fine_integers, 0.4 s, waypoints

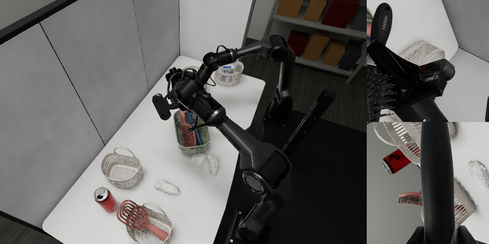R 386 1 227, 22 82 -53, -55 -34 -76, 18. L 373 69 377, 43 -61 -67, 61 -35 71, 76. Camera 137 558 897, 25 -56 -79, -91 -41 0
38589,54,22715,-19921,7489,1197,1778,37281,6882,37689,20712,10237,1581,7590

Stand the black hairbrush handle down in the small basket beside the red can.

40722,900,21552,-19630,10310,2755,0,35705,8465,38808,19587,12450,1328,7686
